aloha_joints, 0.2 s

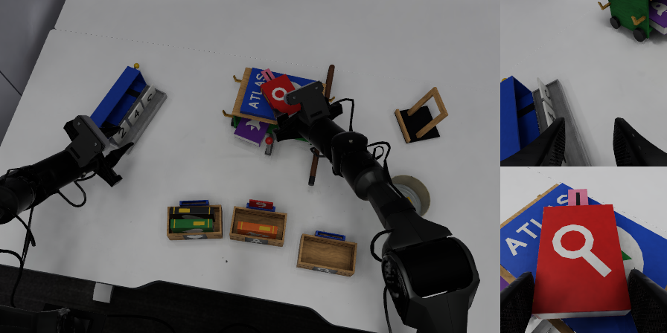R joints 24 121 -82 88 10 -95, 509 -34 130, 66 50 -57, 60 -80 -1, 62. L joints 18 91 -34 74 -39 -21, 372 292 132, 76 -38 -53, -58 -76 -30, 34. Camera 30 -37 944, 38 7 -92, 19 -98 0
[0.322, 1.593, -0.585, 1.286, -0.679, -0.364, 0.35, 0.423, 2.112, -1.424, 1.532, 0.169, -1.664, 0.62]

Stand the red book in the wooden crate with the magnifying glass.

[0.204, 1.518, -0.508, 1.161, -0.701, -0.176, 0.37, 0.422, 2.076, -1.456, 1.159, 0.186, -1.290, 0.21]
